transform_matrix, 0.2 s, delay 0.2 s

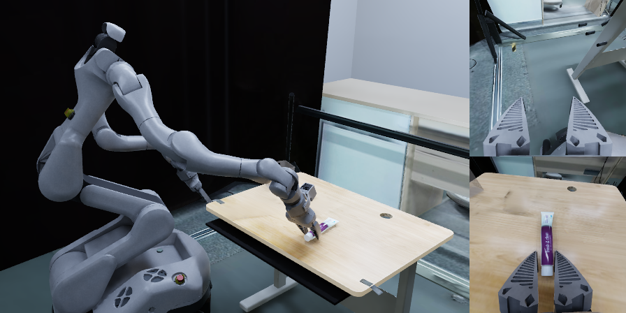R 582 -508 18, 53 27 -81, 45 -89 0, 43. L 445 224 -146, 52 -1 -86, 0 -100 1, 119. Base. Camera -291 -1815 883, 37 86 -34, 92 -40 0
right matrix: 0.719 0.455 0.526 0.582 0.369 -0.891 0.267 -0.508 0.590 0.002 -0.808 0.018; gripper: 0.043
left matrix: 0.857 0.004 0.516 0.445 0.011 -1.000 -0.011 0.224 0.516 0.015 -0.856 -0.146; gripper: 0.119
base: 0.000 0.000 0.000

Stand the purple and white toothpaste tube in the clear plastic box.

right matrix: 0.721 0.450 0.527 0.582 0.366 -0.893 0.262 -0.509 0.588 0.003 -0.809 0.019; gripper: 0.026
left matrix: 0.856 0.003 0.517 0.445 0.011 -1.000 -0.011 0.224 0.517 0.015 -0.856 -0.146
